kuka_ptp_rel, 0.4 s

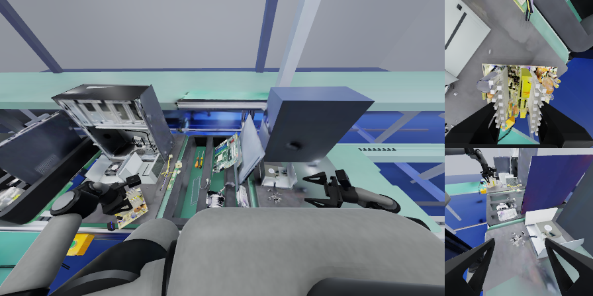R joints 56 38 56 -132 36 -1 -91, 291 -266 137, 32 88 -34, 94 -34 0, 90. L joints 59 56 67 -132 -8 32 -87, 258 469 61, 9 -12 -99, -74 -68 1, 48. Torso joints 698. Base. Camera 63 62 603, 70 1 -72, 1 -100 -1

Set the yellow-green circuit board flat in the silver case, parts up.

R: GRIP(89.4)
L: PTP_REL {A1 -2.55, A2 -0.54, A3 -1.07, A4 5.76, A5 -2.12, A6 -20.56, A7 -3.26}
L: GRIP(30.5)
